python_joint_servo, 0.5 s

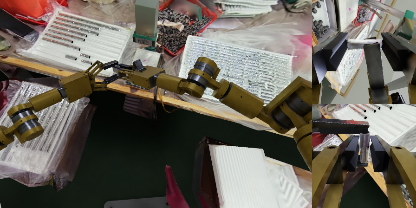R joints -21 72 26 -68 48 45 38, 647 39 163, 58 62 -54, 56 -78 -29, 16. L joints 41 65 -30 -79 -39 20 -127, 650 53 148, 56 -78 -29, 48 2 87, 49. Camera 151 -36 915, 40 -7 -91, -8 -100 5
right.servo_j([-0.365, 1.264, 0.451, -1.193, 0.844, 0.778, 0.658])
right.gripper.move(0.016)
left.servo_j([0.714, 1.133, -0.532, -1.375, -0.681, 0.349, -2.222])
left.gripper.move(0.049)

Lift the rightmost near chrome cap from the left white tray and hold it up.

right.servo_j([-0.365, 1.264, 0.451, -1.193, 0.843, 0.777, 0.657])
right.gripper.move(0.004)
left.servo_j([0.719, 1.134, -0.534, -1.376, -0.666, 0.344, -2.226])
left.gripper.move(0.063)
